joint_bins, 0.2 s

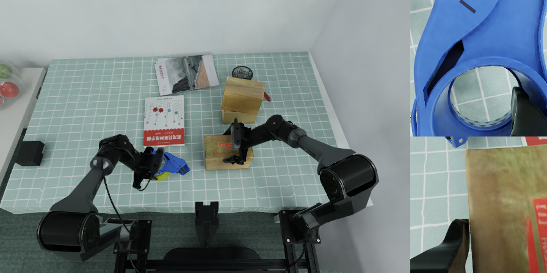R joints 22 90 -50 57 47 -104, 263 -55 102, 6 66 -75, 100 -8 1, 100. L joints -6 74 -42 -20 67 107, 178 206 83, -11 -34 -93, -97 25 2, 19. Camera -92 46 891, 46 -3 -89, -5 -100 1

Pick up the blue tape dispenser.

128 128 128 128 128 128 255 129 139 138 124 113 137 12
